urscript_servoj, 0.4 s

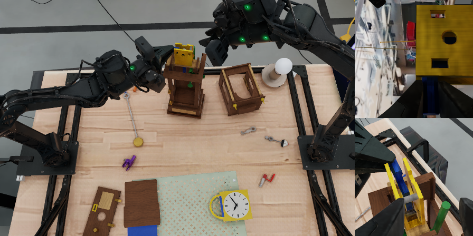R joints -27 97 120 -58 1 6, 210 -60 417, 39 72 -58, 85 -52 -8, 34. L joints 22 83 59 24 -15 89, 216 41 365, 60 -80 1, 0 -1 -100, 10. Camera -287 1 1009, 41 3 -91, -1 -100 -4
servoj([-0.4714, 1.6960, 2.1028, -1.0184, 0.0142, 0.1019]) # right
rq_move(145) # right
servoj([0.3852, 1.4449, 1.0229, 0.4275, -0.2573, 1.5595]) # left
rq_move(224) # left

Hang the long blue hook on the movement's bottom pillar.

rq_move(147) # right
servoj([0.3828, 1.4564, 0.9706, 0.4890, -0.2597, 1.5586]) # left
rq_move(255) # left
